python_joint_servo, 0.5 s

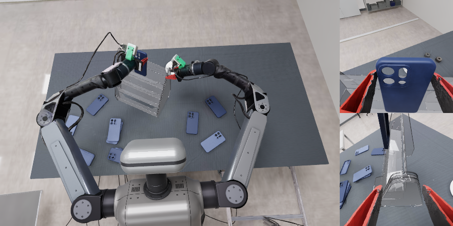R joints 42 146 -96 31 -40 -16, 585 -74 288, 24 80 -55, 83 -46 -31, 51. L joints -49 151 -81 43 49 -59, 643 69 376, 77 -44 -47, -49 -87 1, 71. Camera 79 -44 1141, 32 -2 -95, -8 -100 -1
right.servo_j([0.726, 2.555, -1.676, 0.534, -0.693, -0.286])
right.gripper.move(0.051)
left.servo_j([-0.863, 2.638, -1.420, 0.742, 0.861, -1.038])
left.gripper.move(0.071)

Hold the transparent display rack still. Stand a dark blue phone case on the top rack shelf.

right.gripper.move(0.038)
left.servo_j([-0.828, 2.668, -1.469, 0.709, 0.878, -0.989])
left.gripper.move(0.058)
